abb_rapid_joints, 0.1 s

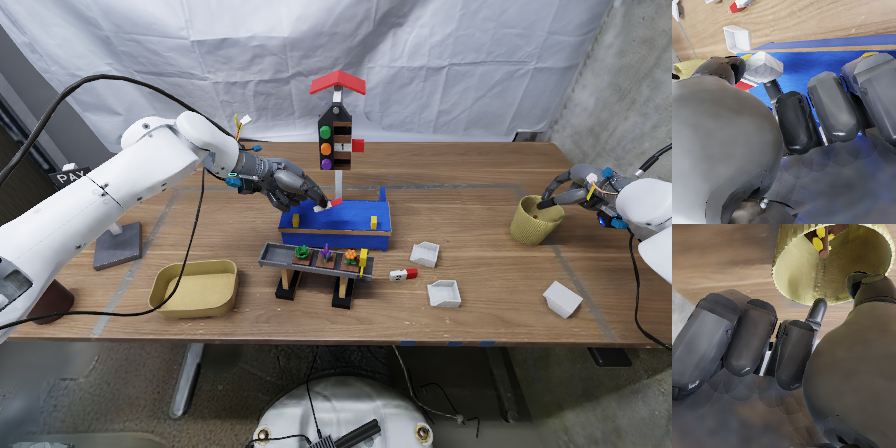R joints -59 -43 7 -97 -32 -20 27, 597 -450 112, 18 21 -96, -75 66 0, 25, tips -68 -148 219, -67 -181 219, -31 -144 124, -10 -148 122, 4 -150 110. L joints 21 44 39 -102 -14 41 -42, 526 60 159, -42 -75 -51, 70 9 -71, 21, tips -48 146 224, -48 177 225, -23 143 133, -4 147 129, 10 155 118. Camera 42 15 612, 69 3 -73, 3 -100 -1
T_ROB_R: MoveAbsJ [-59.2,-42.8,7.2,-97.4,-31.8,-20.0,26.7], vmax, fine, tool0;
T_ROB_R: g_MoveTo 25.1;
T_ROB_R: Set_thumb [-68.4,-147.7,218.9];
T_ROB_R: Set_index [-67.4,-180.8,219.5];
T_ROB_R: Set_middle [-31.4,-143.9,124.0];
T_ROB_R: Set_ring [-9.9,-148.0,121.6];
T_ROB_R: Set_little [4.5,-149.5,110.3];
T_ROB_L: MoveAbsJ [21.0,43.9,39.4,-101.7,-14.3,40.9,-42.4], vmax, fine, tool0;
T_ROB_L: g_MoveTo 20.9;
T_ROB_L: Set_thumb [-48.5,145.6,224.1];
T_ROB_L: Set_index [-47.8,176.6,225.2];
T_ROB_L: Set_middle [-22.8,143.4,133.0];
T_ROB_L: Set_ring [-3.7,147.4,129.4];
T_ROB_L: Set_little [10.5,154.6,117.5];

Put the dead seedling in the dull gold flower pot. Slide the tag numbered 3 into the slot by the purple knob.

T_ROB_R: MoveAbsJ [-59.2,-42.8,7.2,-97.3,-31.8,-19.7,26.7], vmax, fine, tool0;
T_ROB_R: g_MoveTo 30.0;
T_ROB_R: Set_thumb [-69.0,-146.6,219.2];
T_ROB_R: Set_index [-67.8,-181.9,219.8];
T_ROB_L: g_MoveTo 0.0;
T_ROB_L: Set_index [-47.7,176.4,225.1];
